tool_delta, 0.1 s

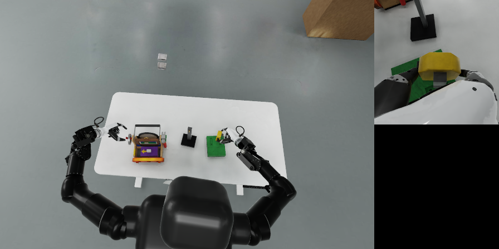R 217 1157 432, -71 69 13, 31 14 94, 55, tips -18 108 204, -17 184 218, -32 110 174, -53 115 167, -72 125 156. L -341 1063 407, 83 54 -15, -8 37 93, 77, tips 29 97 189, 29 205 194, 39 126 148, 60 131 142, 82 134 135. Camera 1247, 1 91 41, 100 -1 0

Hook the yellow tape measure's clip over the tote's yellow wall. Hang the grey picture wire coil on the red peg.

R535460527509506494456t500500500i500500500r500500500 L467463502501479486504t500501500i500500500m500500500r500500500
